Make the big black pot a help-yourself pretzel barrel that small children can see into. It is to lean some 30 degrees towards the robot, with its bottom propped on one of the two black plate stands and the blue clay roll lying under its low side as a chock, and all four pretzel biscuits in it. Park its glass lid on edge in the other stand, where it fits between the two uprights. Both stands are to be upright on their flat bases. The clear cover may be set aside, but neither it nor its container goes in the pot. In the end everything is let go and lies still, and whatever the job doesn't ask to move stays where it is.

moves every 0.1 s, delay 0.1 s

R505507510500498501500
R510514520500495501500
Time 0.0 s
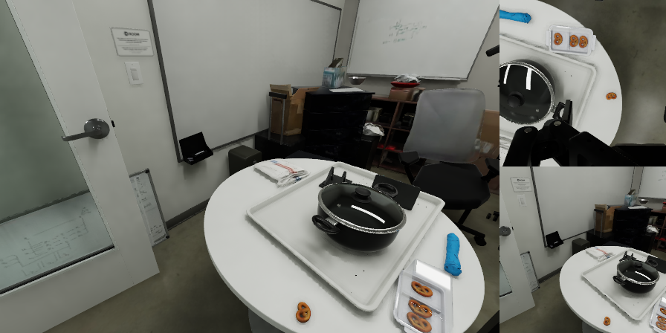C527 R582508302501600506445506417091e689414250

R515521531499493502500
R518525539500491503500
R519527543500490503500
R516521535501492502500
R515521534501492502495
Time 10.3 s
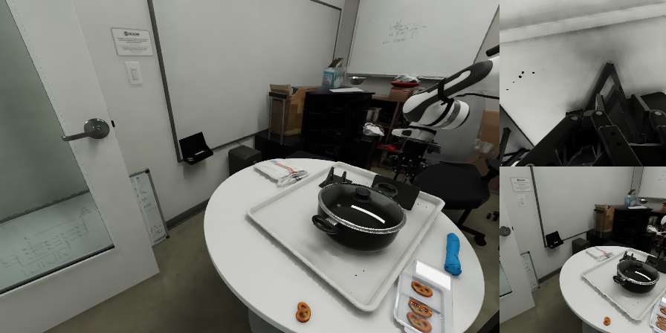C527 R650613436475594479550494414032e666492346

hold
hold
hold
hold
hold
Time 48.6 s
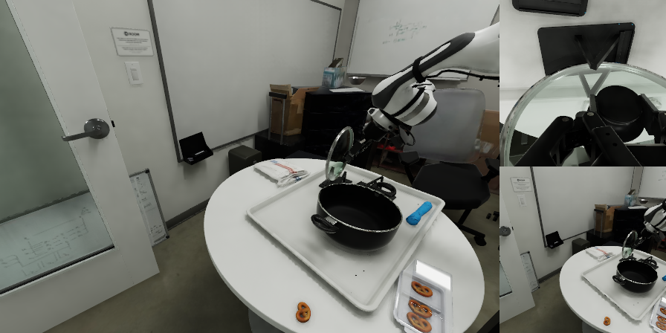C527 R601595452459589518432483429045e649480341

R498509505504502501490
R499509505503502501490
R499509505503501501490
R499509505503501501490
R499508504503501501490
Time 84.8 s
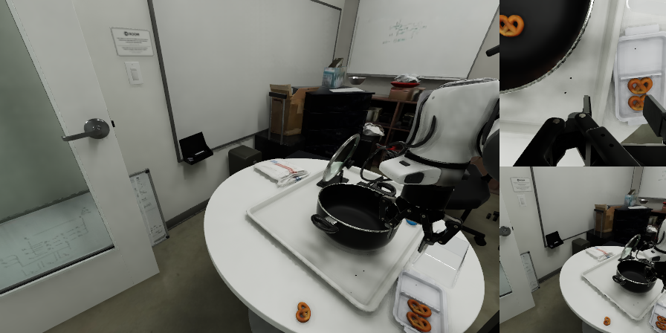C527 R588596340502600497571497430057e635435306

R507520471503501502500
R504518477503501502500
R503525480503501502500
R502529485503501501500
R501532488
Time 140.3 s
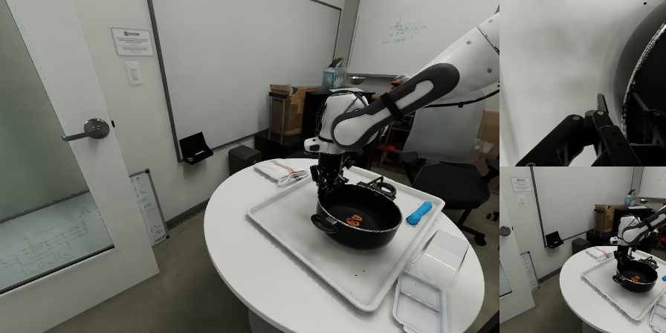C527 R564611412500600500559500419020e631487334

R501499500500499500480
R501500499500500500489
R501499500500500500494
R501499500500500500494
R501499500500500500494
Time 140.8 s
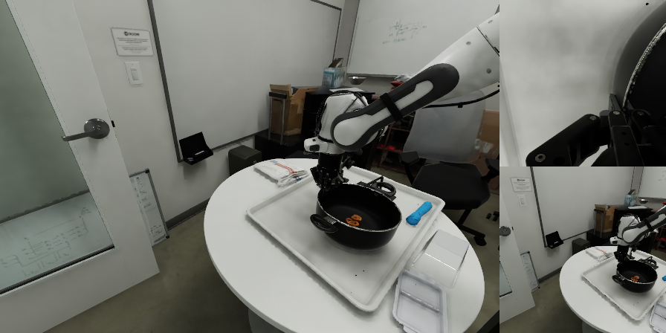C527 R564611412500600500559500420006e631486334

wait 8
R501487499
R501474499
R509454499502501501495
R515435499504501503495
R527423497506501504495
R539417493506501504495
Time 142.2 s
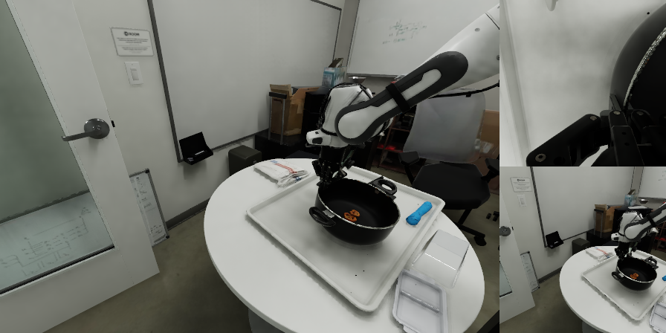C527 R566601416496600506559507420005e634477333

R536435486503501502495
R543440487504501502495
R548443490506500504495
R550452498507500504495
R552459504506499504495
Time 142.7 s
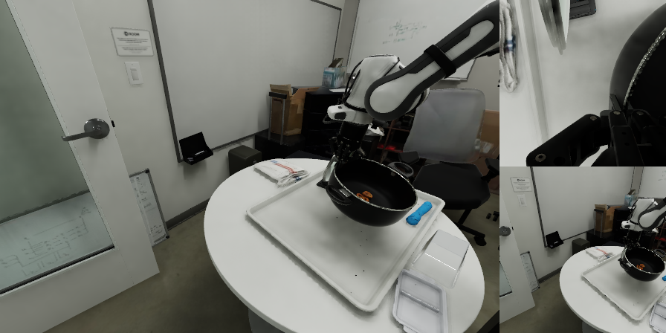C527 R579583419491598516557518420005e644457331

R551466508506499504495
R534473504504499503495
R530480507504500503495
R529483511505500503495
R532485517506499504495
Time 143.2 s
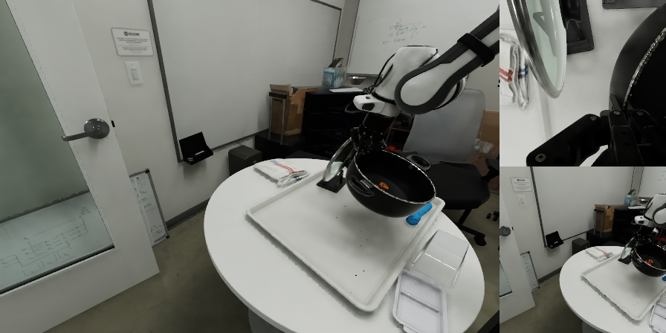C527 R595579424487597523556526421005e653449330

R525485513504499503495
R529485517504499503495
R529485520505500503495
R532486524506500504495
R524487519505500504495
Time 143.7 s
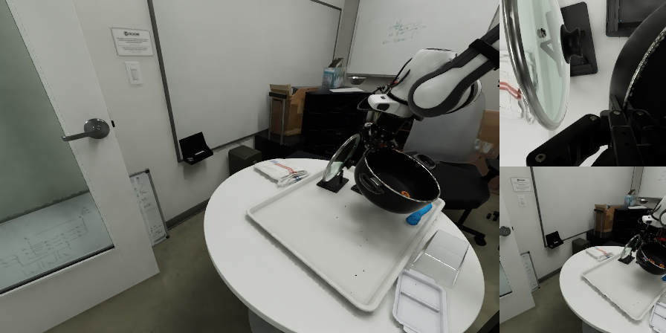C527 R607578432484594529555533423005e660449332

R524489520505500504495
R522490520505500504495
R520491520505500504495
R517491518504499503495
R514490517504499503495
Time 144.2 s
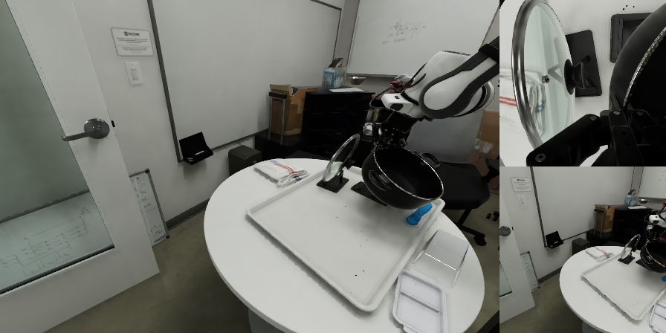C527 R617579437481592534554538425005e666450334

R511490516504500503495
R508489515503500503495
R506489514503500503495
R505489514503500502495
R504488514503500502495
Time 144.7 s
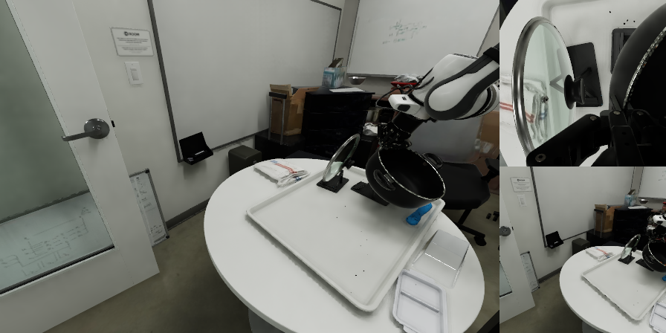C527 R622579440479591536553542426005e670452335

R504488514503500502495
R504488514503500502495
R503489514502500502495
R502489513
R499489512
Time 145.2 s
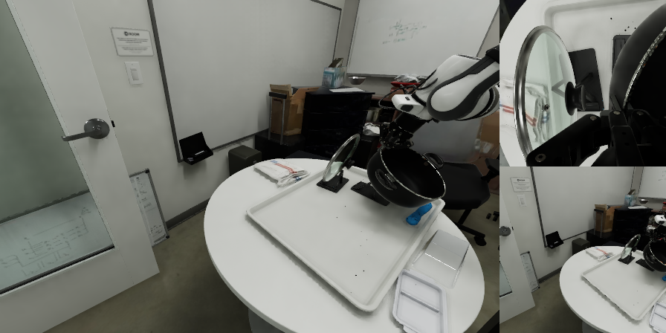C527 R625579442478590537552543427005e672452336

R498488511
R497488511
R497488510
R497488510
R498490509
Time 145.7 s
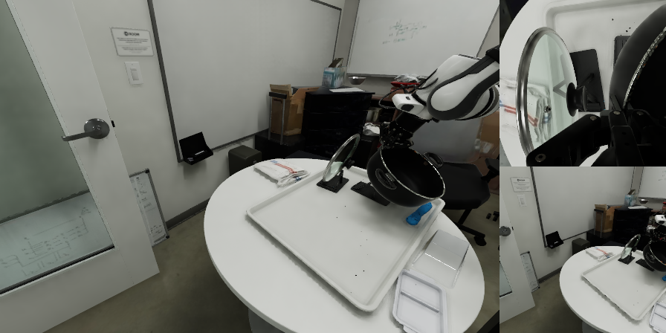C527 R624578443477590538552544427005e672453336

R499493506
R500497502
hold
R500502497
R500502497
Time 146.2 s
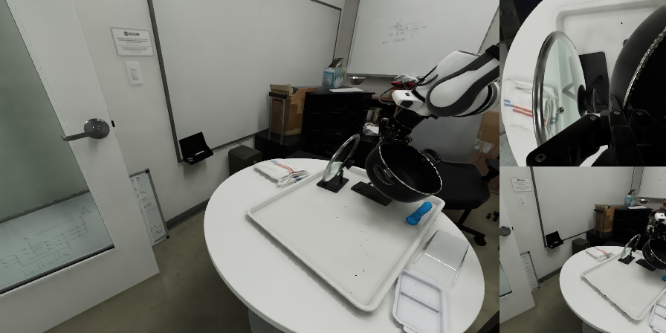C527 R624576445477589540552546428005e673453336

R500501498
hold
hold
hold
hold
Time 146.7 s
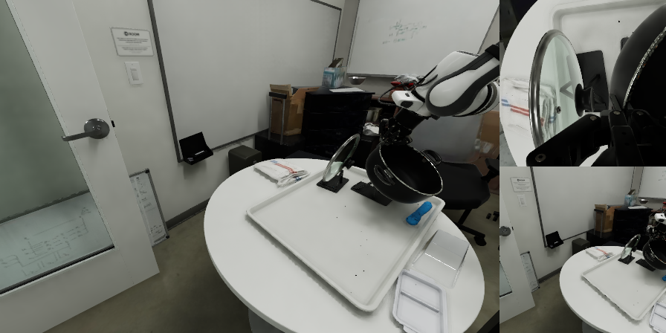C527 R624577444477589538552545427005e673453336

R501507500500499500495
R502515500
R502515501
R503517501501499500495
R503516503
R502514504
R503512503
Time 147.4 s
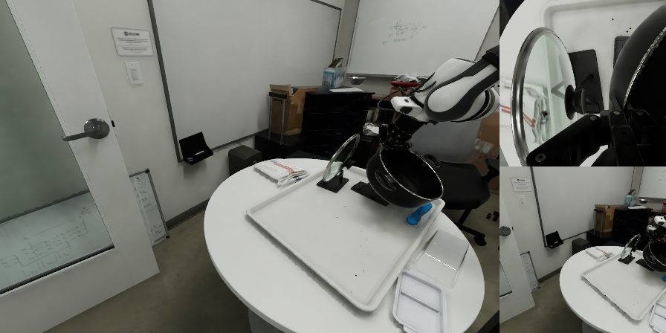C527 R625582443477590536553543427005e673455337

R503511503503499500495
R504509502503499500495
R504509501503499500495
R505508500504500500495
R504507500504500500495
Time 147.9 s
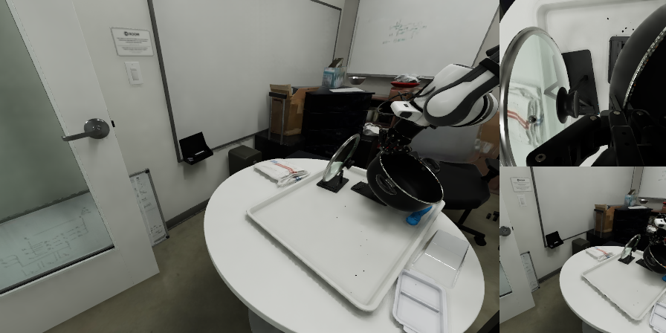C527 R626585443477590536553543427005e674457338

R503506500503500500495
R503506500503500500495
R503505500503500500495
R503505500503500500495
R503505500503500500495
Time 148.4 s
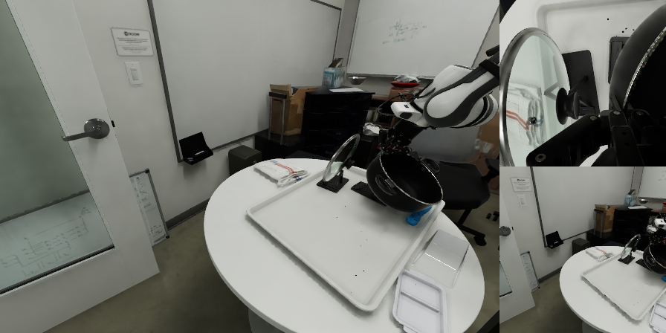C527 R626586443476590536553543427005e674458339

R503504499
R503504498
R503504498
R503504498
R503504498
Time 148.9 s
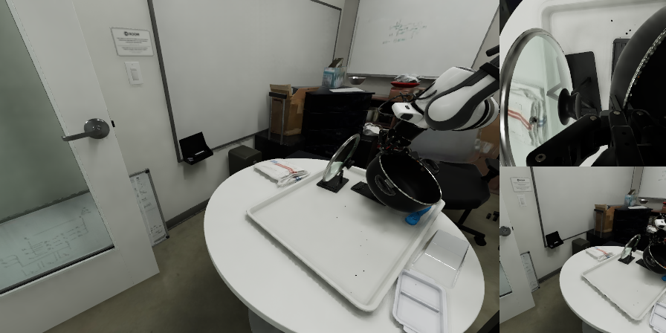C527 R626586443476589539553546429005e674458339

R503504498
R503504498
R503504498
R503504498499500499514
R502504498
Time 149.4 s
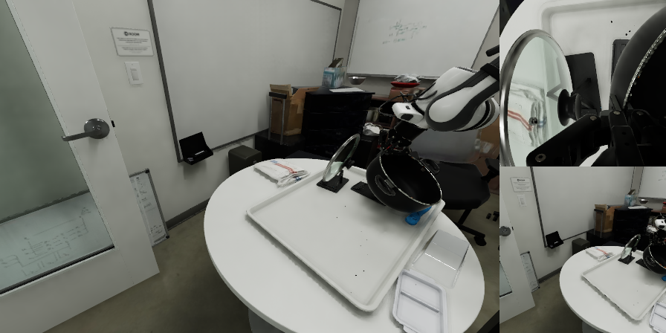C527 R626586443476589539553546429005e674458339

R501504498
R496501498499500501494
R492498499499500501489
R493499498499500501492
R496501497
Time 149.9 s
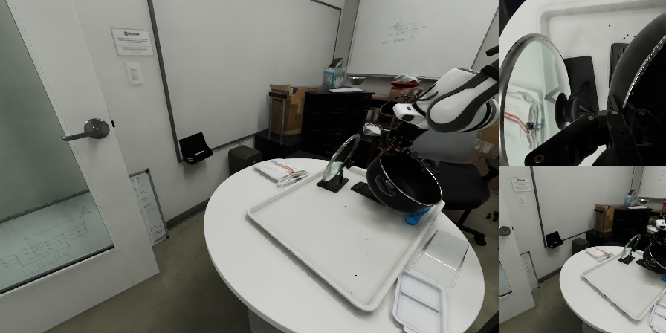C527 R627587443477589539554546429008e674458339

R498501497
R498501497
R498501497
R498501498
R499501498
hold
R501501499499500500507
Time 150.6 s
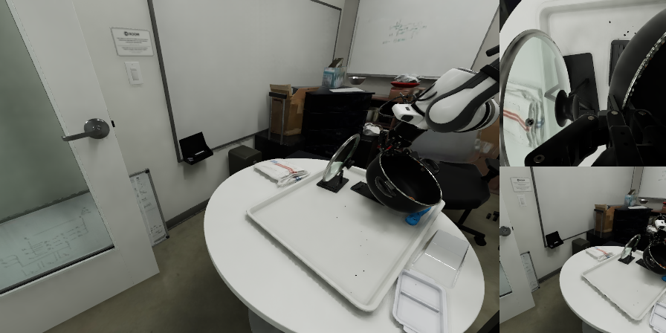C527 R626587443476589539554545429008e674458339

R501500499500500500507
R501500500500500500506
R501498502
R501498502
R501498502
R501498502
R501498502
R501498502
R501498502
R501498502501500500518
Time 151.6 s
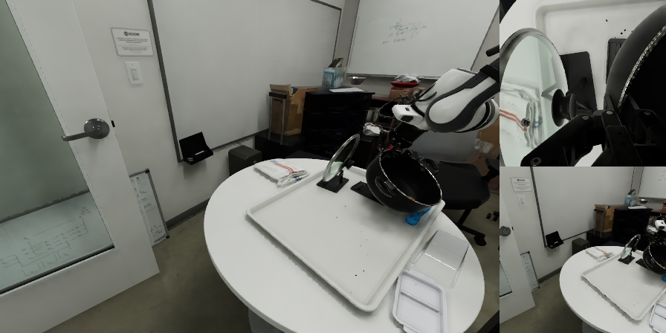C527 R626588442477590538553544428016e674458339

R500498502501500500518
R500498502501500500515
R500498502501500500506
R499498502
R500498501
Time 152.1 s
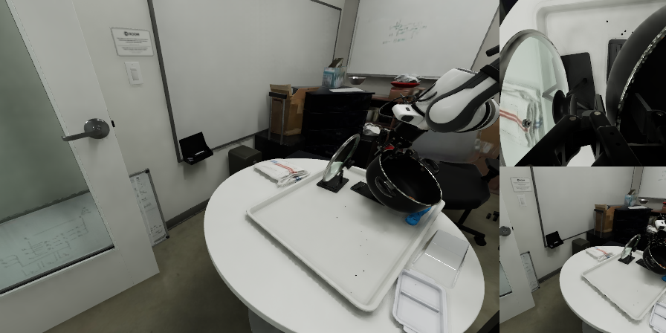C527 R627587442476589538553545428035e674458339

hold
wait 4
R502490496
R505480491
R506464480
R507452469
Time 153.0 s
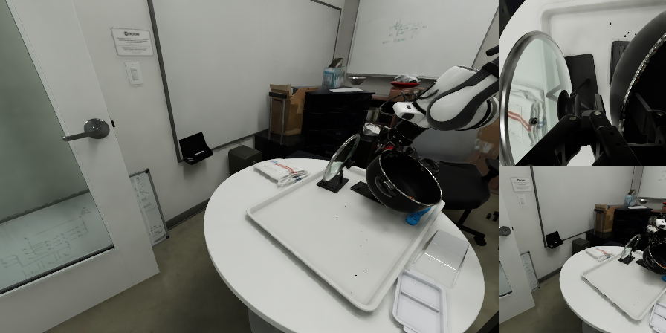C527 R627584443477589539553546429035e674456338

R497448456
R489449447
R481456442
R478462442
R481470450
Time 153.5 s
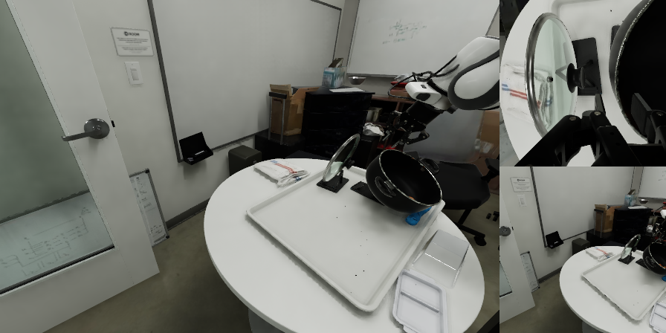C527 R623567431476589539554546430035e674441328

R484475458
R489482468
R492486477
R496492485
R497495491
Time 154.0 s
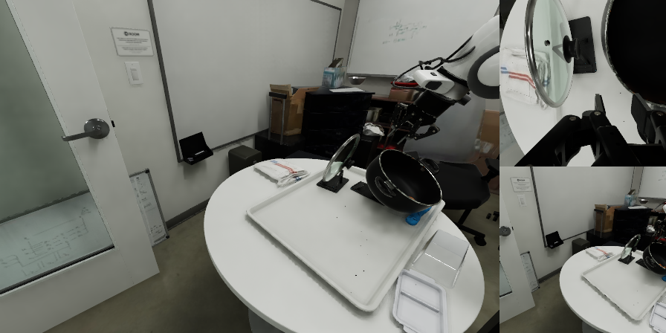C527 R618559419477589538555545429035e672431318

R498497494
R497498496
R497498497
R497498497
R497498497
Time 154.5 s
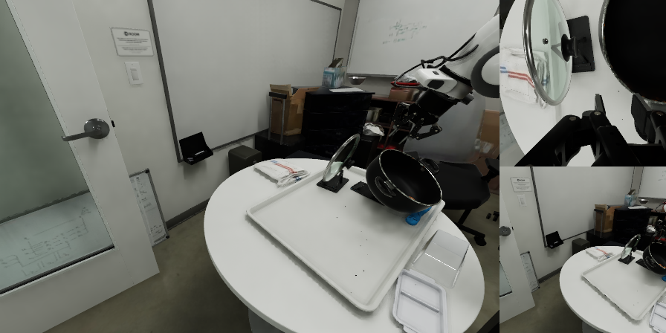C527 R618559418477589538554545429034e671430317

R497498498
R498499498
hold
hold
hold
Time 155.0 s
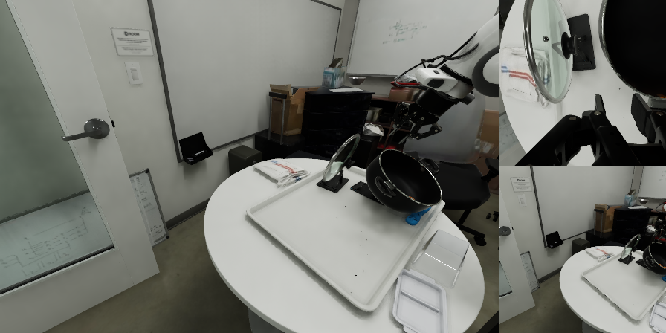C527 R618558417477589538553545428034e671430317

hold
hold
hold
hold
hold
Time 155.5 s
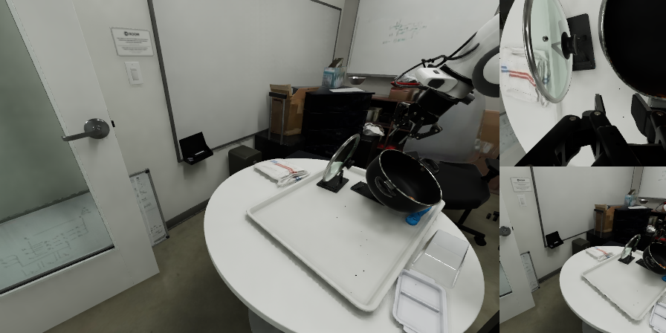C527 R618558417477589538553545428034e671430317

hold
hold
hold
hold
hold
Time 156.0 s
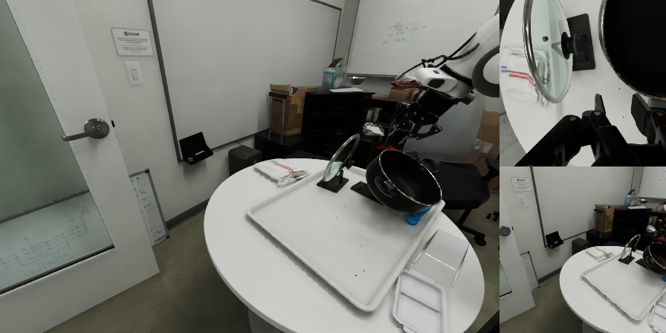C527 R618558417477589538553545428034e671430317

hold
hold
hold
hold
hold
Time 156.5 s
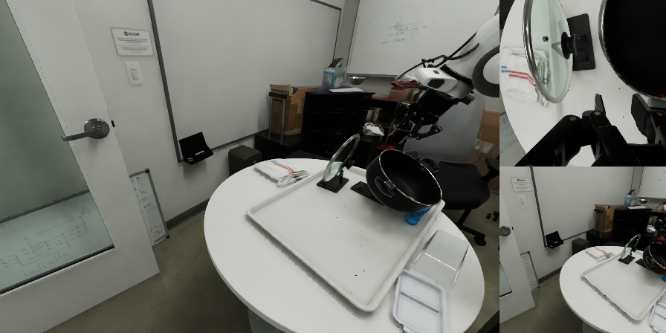C527 R618558417477589538553545428034e671430317

done
